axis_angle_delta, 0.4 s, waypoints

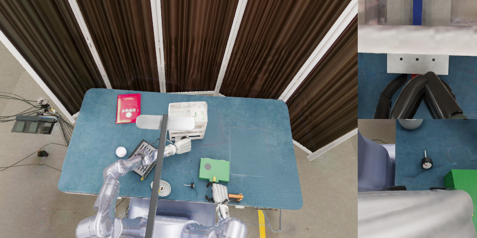R 216 -190 57, 11 68 -73, 99 -7 9, 40, tips -15 94 118, -32 124 143, -31 74 86, -43 74 67, -58 71 57. L 491 -35 27, 25 11 -96, 17 -98 -7, 30, tips 20 95 118, 44 117 142, 34 77 77, 47 83 63, 62 81 51. Camera 10 -39 1320, 45 3 -89, 8 -100 1

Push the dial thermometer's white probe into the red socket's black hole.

right position: 0.0 0.0 0.0; rotation: -0.83 -0.16 0.53 0.1; gripper: 4.5; thumb: 0.0 0.0 -0.1; index: 0.0 0.0 0.0
left position: -0.8 0.0 0.8; rotation: 0.88 0.47 0.06 0.4; gripper: 3.6; thumb: 0.0 0.0 -0.1; index: 0.0 0.0 0.0
